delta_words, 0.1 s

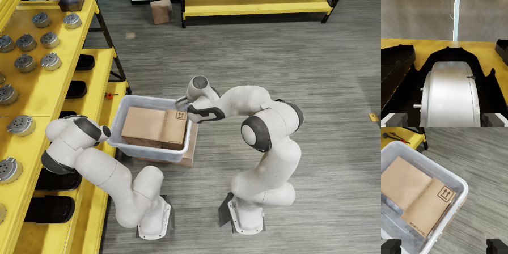R -6 1020 734, -16 94 30, 88 0 47, 76. L -703 1195 520, -84 52 -14, -15 1 99, 67. Camera 1261, -1 87 49, 100 1 0

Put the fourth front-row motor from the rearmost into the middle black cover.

R right 0 open 2 L left 3 up 9 tipleft 1 close 1
